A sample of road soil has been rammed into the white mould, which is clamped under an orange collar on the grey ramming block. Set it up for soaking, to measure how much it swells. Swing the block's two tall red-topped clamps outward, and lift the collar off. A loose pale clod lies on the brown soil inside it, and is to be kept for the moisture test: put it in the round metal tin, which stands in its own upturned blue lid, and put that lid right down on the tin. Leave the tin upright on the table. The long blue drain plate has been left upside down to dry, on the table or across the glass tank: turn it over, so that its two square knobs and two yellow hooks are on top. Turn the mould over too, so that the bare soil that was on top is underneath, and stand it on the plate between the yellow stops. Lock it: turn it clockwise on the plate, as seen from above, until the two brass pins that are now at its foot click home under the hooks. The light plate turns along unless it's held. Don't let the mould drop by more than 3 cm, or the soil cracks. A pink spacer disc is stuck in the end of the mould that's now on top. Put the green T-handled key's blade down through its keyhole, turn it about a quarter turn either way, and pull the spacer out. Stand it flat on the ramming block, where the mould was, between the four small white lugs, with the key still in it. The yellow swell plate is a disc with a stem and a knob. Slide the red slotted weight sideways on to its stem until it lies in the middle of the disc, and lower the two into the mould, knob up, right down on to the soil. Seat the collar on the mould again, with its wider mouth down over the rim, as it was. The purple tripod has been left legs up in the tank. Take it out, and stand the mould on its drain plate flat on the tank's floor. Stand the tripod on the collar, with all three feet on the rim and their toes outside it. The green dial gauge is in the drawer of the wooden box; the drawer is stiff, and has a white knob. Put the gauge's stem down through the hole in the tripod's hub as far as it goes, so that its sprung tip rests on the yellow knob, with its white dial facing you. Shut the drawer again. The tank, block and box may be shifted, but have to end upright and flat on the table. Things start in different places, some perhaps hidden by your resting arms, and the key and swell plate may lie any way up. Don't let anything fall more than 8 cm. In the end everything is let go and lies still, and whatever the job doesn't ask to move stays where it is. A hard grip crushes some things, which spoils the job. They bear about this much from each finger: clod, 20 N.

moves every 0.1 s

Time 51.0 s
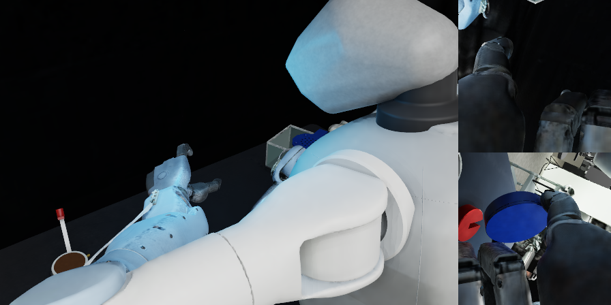C533 R522677413508561421587457476062e614620478 L485635434536558573431464563078e466591309

R516519501521488507490e503498501
R513516503521489507490e502498501
R510514505520489508490e502498501
R509512506518489508490e502498501
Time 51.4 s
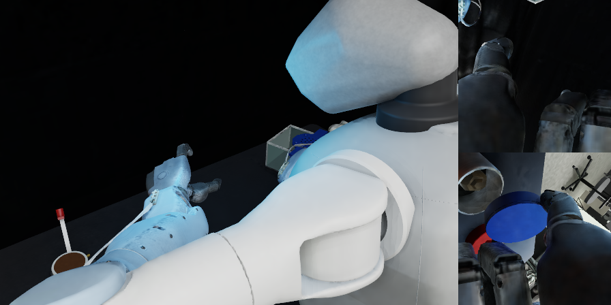C533 R526683415511581443594473480062e615619478 L485635434536558573431464563078e466591309

R507510506517490508490e502498501
R504507507516491508490e502498501
R503505507515492507490e502498501
R502504506513493507490e501499500
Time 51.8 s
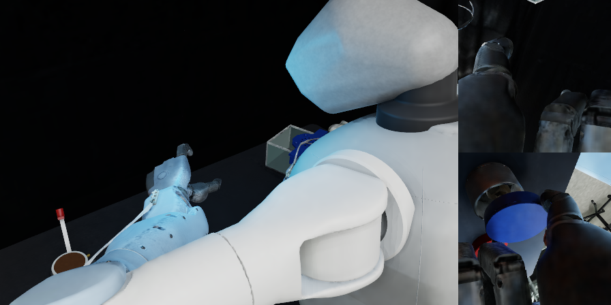C533 R528686417507594466599489489062e616618479 L485635434536558573431464563078e466591309

R501502505511494506490e501499500
R500501505510495505490e501499500
R500500504508496504490e501499500
R500500503505497503490e501499500
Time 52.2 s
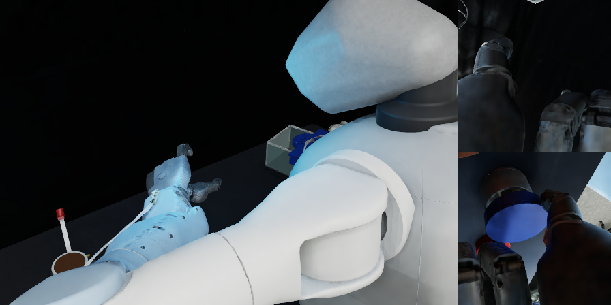C533 R528686420500598481600499496062e617618479 L485635434536558573431464563078e466591309

R500500502503499502490e500499500
Re500500500
hold
hold
